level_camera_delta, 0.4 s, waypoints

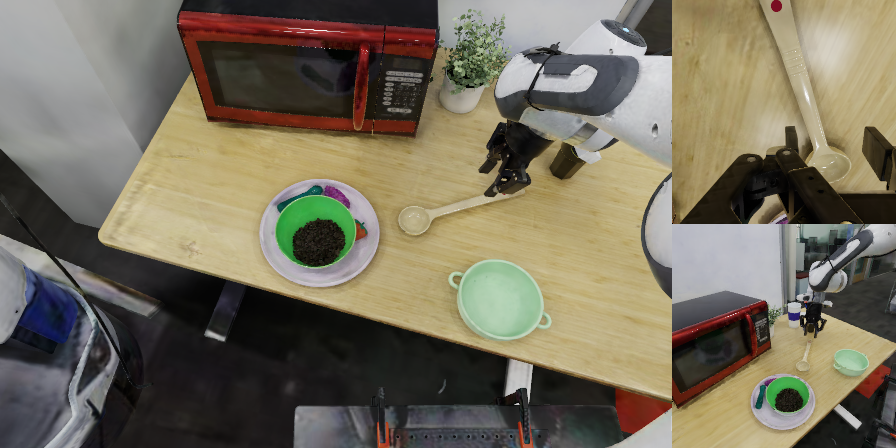R 300 774 493, -26 96 -8, 4 -8 -100, 52. Camera 889, 0 89 46, 100 0 0

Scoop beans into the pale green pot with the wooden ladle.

R464541494506463512501
